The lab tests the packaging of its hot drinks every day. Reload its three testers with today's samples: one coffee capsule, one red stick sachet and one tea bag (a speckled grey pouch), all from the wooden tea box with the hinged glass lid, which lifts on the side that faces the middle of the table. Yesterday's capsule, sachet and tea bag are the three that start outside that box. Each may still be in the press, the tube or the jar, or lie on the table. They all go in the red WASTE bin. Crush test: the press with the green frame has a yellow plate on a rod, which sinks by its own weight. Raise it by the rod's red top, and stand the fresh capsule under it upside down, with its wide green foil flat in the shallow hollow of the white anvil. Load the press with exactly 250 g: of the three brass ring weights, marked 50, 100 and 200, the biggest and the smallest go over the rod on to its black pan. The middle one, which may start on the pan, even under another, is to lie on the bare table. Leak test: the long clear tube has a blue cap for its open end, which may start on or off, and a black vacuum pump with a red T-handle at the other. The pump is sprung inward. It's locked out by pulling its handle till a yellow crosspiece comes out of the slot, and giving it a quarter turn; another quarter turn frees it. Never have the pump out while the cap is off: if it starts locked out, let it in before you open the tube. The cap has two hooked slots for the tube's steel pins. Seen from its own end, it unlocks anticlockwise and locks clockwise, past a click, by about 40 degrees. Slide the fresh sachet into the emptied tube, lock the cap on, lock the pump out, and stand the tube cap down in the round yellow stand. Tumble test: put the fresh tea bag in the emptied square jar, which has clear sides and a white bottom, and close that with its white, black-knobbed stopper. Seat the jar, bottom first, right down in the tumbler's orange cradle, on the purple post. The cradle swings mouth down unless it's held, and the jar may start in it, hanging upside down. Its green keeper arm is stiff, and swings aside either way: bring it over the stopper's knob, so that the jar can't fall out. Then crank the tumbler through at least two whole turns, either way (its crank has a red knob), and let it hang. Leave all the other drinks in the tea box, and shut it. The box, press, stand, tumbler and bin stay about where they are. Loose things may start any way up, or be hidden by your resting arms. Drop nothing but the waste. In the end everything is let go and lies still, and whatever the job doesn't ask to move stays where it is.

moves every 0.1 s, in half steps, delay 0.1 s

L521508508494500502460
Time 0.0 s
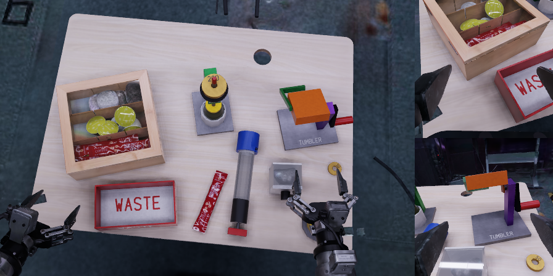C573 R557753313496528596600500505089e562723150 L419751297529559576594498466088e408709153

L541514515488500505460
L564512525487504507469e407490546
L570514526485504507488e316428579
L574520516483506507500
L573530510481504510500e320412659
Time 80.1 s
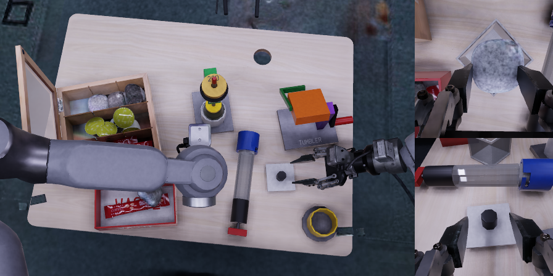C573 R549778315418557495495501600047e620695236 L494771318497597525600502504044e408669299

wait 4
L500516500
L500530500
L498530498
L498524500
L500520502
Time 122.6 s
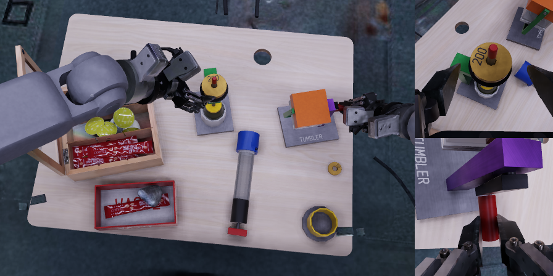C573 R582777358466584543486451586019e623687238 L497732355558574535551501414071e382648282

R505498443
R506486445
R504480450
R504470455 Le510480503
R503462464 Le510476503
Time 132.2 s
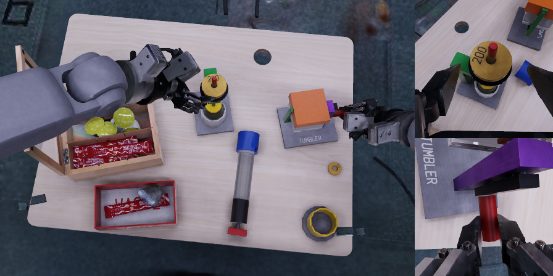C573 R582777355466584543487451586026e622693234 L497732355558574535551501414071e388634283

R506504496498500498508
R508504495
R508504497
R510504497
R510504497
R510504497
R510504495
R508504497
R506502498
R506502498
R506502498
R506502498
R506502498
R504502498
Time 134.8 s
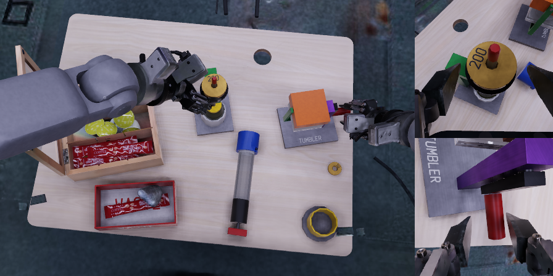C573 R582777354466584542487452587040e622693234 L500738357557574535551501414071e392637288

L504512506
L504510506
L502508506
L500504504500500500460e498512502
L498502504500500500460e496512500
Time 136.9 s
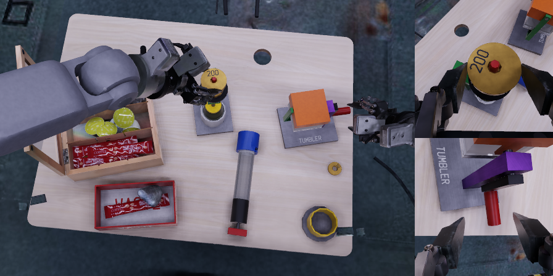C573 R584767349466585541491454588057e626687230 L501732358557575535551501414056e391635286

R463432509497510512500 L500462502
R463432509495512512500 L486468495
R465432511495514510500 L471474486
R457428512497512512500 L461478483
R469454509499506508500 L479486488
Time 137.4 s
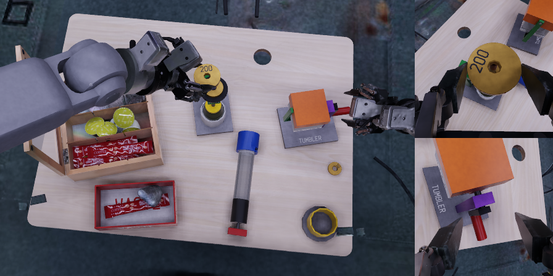C573 R576751350463584540507460591059e626685231 L497724356557575535551501414056e386632281

R467458509497508508500 L469492484
R454452506493514513500 L450496474
R441438511495514514500e488516521 L433496471
R462460507499506508500e491514515 L464496481
R452472508499506510500 L468508482
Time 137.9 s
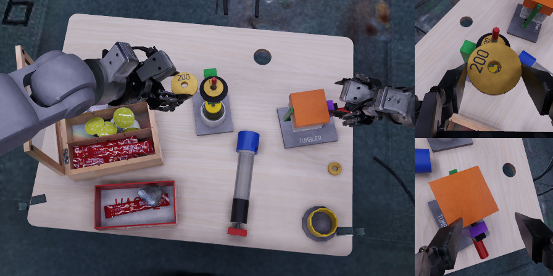C573 R566740351460582540520465592059e625686234 L485723351557575535551501414056e377632272

R440476505493514513500 L458518475e471504466
R422468506493514515500 L444526472e465510459
R422474508495512514500 L460520479
R423484510495512514500 L473514486
R418490507493512513500 L477510488
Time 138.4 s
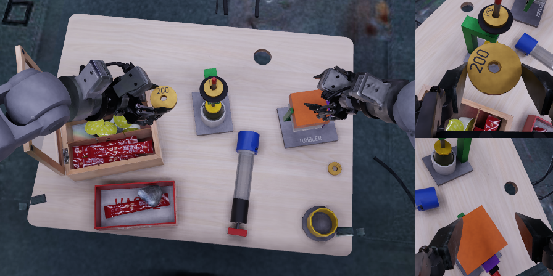C573 R552736352456580540535474590059e622689240 L474728345557575535551501414056e370635265

R448494502497506508500 L485504493
R450496504498506506500
R438496507495512510500 L504496502
R438502503493514507500e510374545 L502496502
R470502502496508500500e500422530
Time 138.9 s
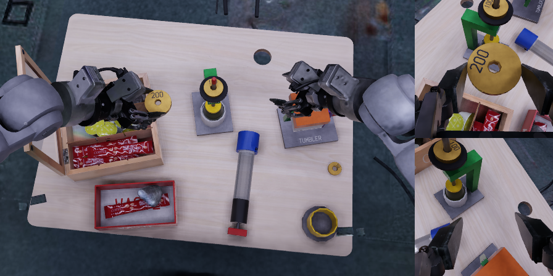C573 R534735353450577541547484587059e621679247 L472730344557575535551501414056e368636262

R466498505496506500500
R440496507495512508500
R424498506495512510500 Le506488504
R454500502496504504500 Le506486504
R458498501496504504500e484480527
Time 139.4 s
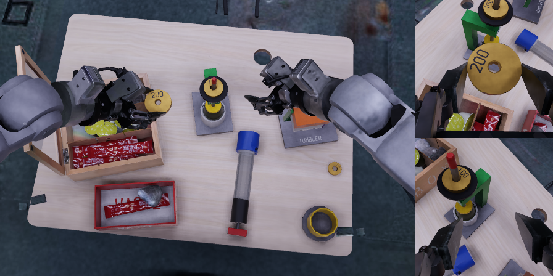C573 R522735353450576541555491583059e619667255 L472729344557574535551501414056e369635262

R454496506497510508500e482484528
R450496506498506506500
R458498501496504506500
R466498503496506506500
R482498503e489472515
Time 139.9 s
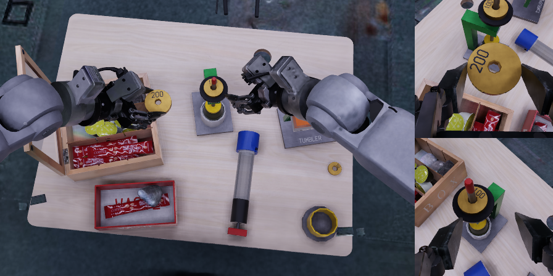C573 R512735354448575542561498579059e615665261 L472729344557574535551501414056e369634263

R484498501e489460515
R488496505500502500500
R482496503
R484496505e489472513
R484496505500502502500e489464515
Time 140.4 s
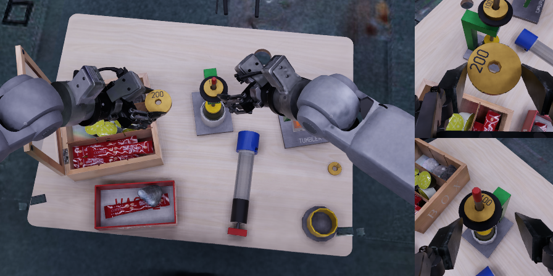C573 R508735353448574542563501578059e613661264 L472729344557574535551501414056e369634263

R491498507500504500500
R488498505
R488496503e491470509
R494496502e493470507
R502496504
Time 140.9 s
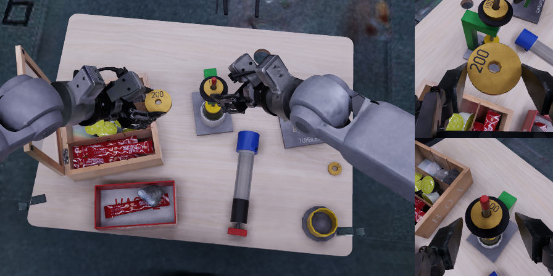C573 R505735354448574542564502577059e611655266 L472729344557574535551501414056e369634263

R498496504
R496496502
R496496502
R498496502
R498496502
R496496502
R496496502
R498496502
R498496502
R496496502
R496496504
R492510503500500502500
R486522503
R490522501
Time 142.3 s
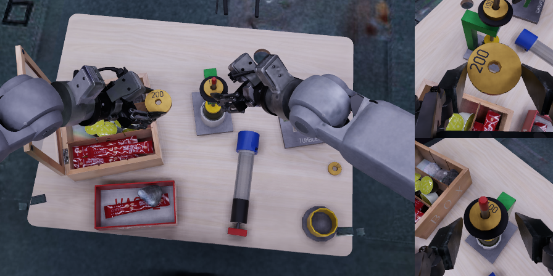C573 R504736354448574542564502577059e610654267 L472729344557574535551501414056e369634263

R490518505e485480513
R491516509e483474515
R495516510
R495508508
R495508508
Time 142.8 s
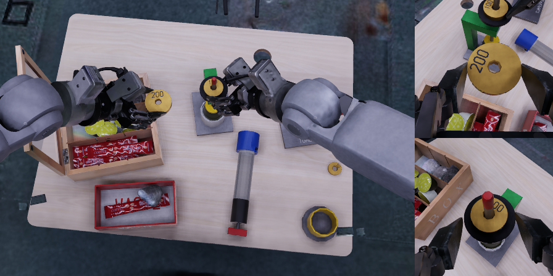C573 R502741355447574542564502577059e607652270 L472729344557574535551501414056e369634263

R493510509e487484511
R493512509e485482513
R495510508
R496506506
R496502504502502502460
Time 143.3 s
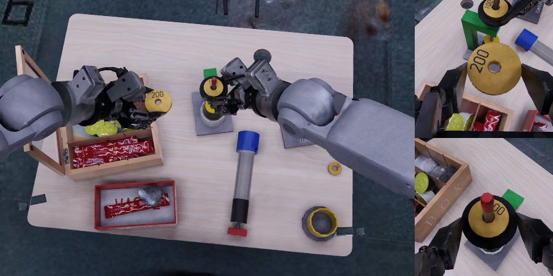C573 R501744356448574542564502577059e605651272 L472729344557574535551501414056e369634263

R496500504502502502460e496490502
R498500498500500500460e494490502
R500500500500500498460
R500500500500500500460
R500500500500500500460
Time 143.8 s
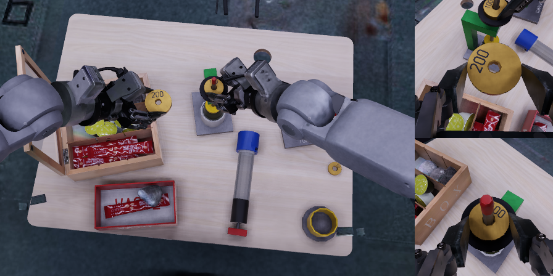C573 R501744356447573543565502576044e604650273 L472729344557574535551501414056e369634263

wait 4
R500480500
R500462500
R498446504
R498440504
R498438504
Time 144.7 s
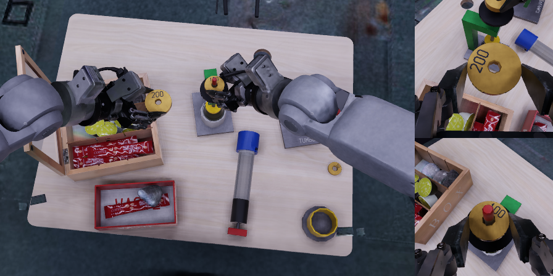C573 R501738356448574542565502576044e605646271 L472729344557574535551501414056e369634263

R498440504e497454490
R510444503e501450486 L521490510
R522448502 L542478521
R544460500502504500490 L556474528
R558470499502506500490 L557478532
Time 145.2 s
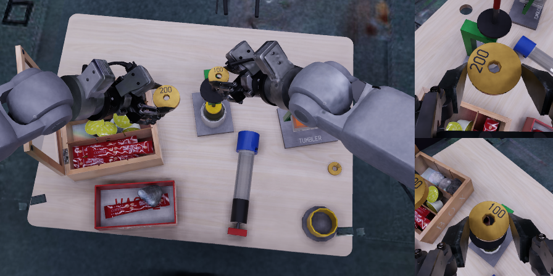C573 R504726355448574543565502576044e607638267 L478727346557574535551501414056e373632267

R564476497502506500490e529476458 L559480531
R561490491502506502490e529480458 L561492533
R561502485502506502490 L561506535
R557512479500506500490 L557514532
R542526475500506500490 L542512527
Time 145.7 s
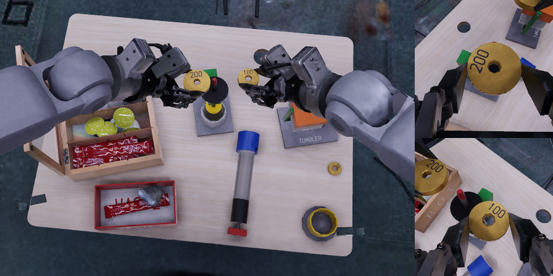C573 R520724352450574545568502573044e614636257 L494725354557574535551501414056e385629279

R532544469500506500490 L532510520
R527556462500506502490 L528510518
R525558462500506502490 L517506511
R523560462498506500490e515516481 L504502506
R523560462498506500490e513518483
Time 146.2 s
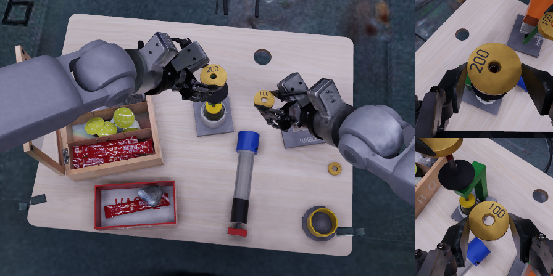C573 R528736345452573548572502569044e620641250 L501727358557574535551501414056e392630285

R514536475
R514536475
R518544474502504502490
R527562464500508500490
R516538475
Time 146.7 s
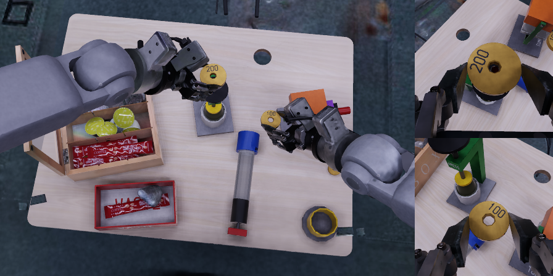C573 R533748337454573550575501566044e623645246 L501727358557574535551501414056e392630285

R512536475
R518544474502504502490
R527562462498508500490e514536477
R514538473e511528483
R512536477 Le506490500
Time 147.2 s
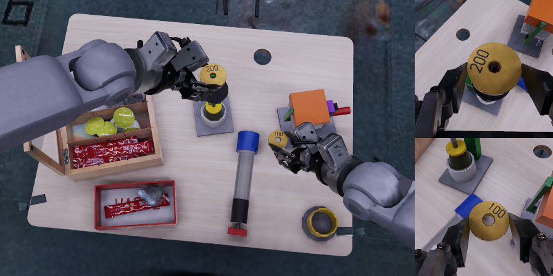C573 R538760330457574551577501563044e626651242 L501727358557574535551501414056e392630285

R518544474502504502490 Le506490500
R527562464500508502490
R518540474
R516538475498504500490
R520544474
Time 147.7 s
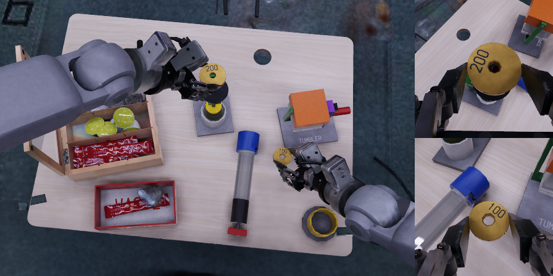C573 R542770323457573553579502561044e627656240 L501727358557574535551501414056e392629285

R527560464498506498490
R520540478e505522488
R513532483e505522490
R515530487502504502490
R517534483
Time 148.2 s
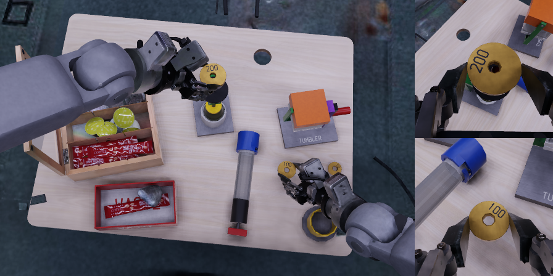C573 R546781317459574554581502559044e628660238 L501727358557574535551501414056e392629285

R511526489
R508520497
R502518502
R502518500
R502512502
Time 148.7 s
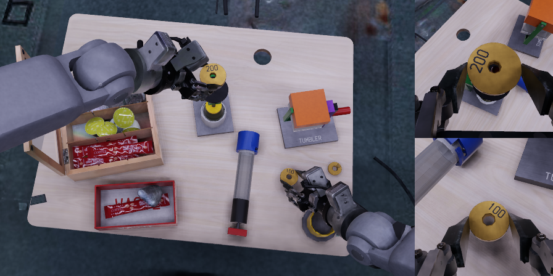C573 R548787314460574555582502557044e628663239 L501727358557574535551501414056e392629285

R502510504
R498510504
R498510504
R498510504
R500510504
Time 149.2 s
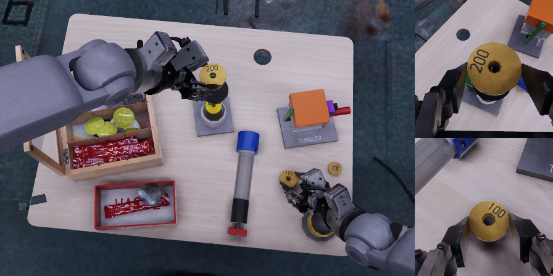C573 R548790314460574554582502558044e627664240 L501727358557574535551501414056e392629285

R500506504
R500502506502502500514
R498498506502502500514
R496498504500500500512
R496498502500500500505
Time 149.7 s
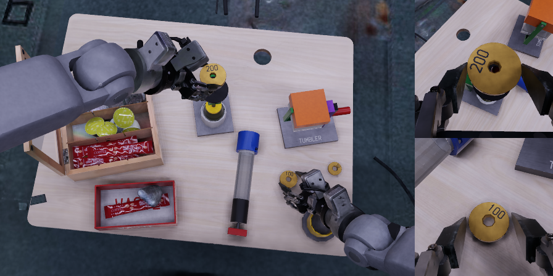C573 R549791314460574555582502557054e626665241 L501727358557574535551501414056e392629285

R498498504
R498496504
R498496504
R498496504
R498498504
R498498504
R500498504
R500498504
R498498504
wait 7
R505480494 L504502498
R511462487 L508506497
R517456487500498502494 L506512498
